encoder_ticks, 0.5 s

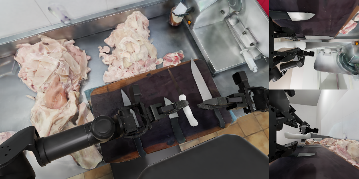R joints 31 -54 -15 -97 -84 67 65, 232 -245 160, 23 97 1, 3 0 -100, 55. L joints -58 38 -100 -117 138 3 3, 254 -187 151, 1 -96 -28, 1 -28 96, 30. Camera 169 56 807, 31 -10 -95, -31 -95 0
2395,1431,1878,941,1088,2812,2791,55,1388,2486,914,719,3617,2083,2086,30

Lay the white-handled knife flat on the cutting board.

2395,1431,1878,941,1088,2812,2791,55,1323,2527,929,567,3677,2023,2407,0
